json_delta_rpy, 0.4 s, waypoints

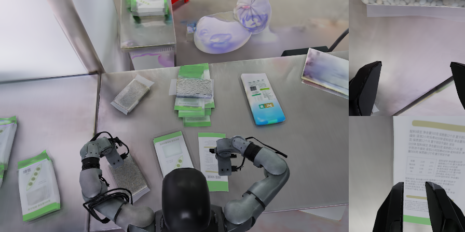R 252 -166 65, 4 -10 -99, 8 99 -10, 20. L 322 302 64, 26 5 -96, -48 87 -8, 65. Camera -17 29 1001, 46 0 -89, -5 -100 -2

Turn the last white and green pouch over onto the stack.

{"right": {"position": {"x": 0.8, "y": -25.1, "z": -13.4}, "rotation": {"roll": -0.4, "pitch": 0.5, "yaw": -0.5}}, "left": {"rotation": {"roll": 0.0, "pitch": -0.1, "yaw": 0.0}, "grip": 0.81}}
